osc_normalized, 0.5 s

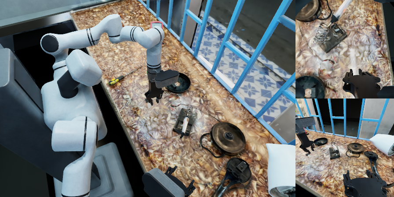R 238 -418 138, 74 30 -60, 39 -92 2, 62. L 327 -55 52, -3 -14 -99, -100 2 2, 27. Camera 72 -502 754, 27 54 -80, 90 -44 0

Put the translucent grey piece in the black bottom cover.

[0.000, 0.000, 0.000, 0.000, 0.000, 0.000, -1.00, -0.059, 0.140, -0.014, 0.130, -0.043, -0.203, 0.15]
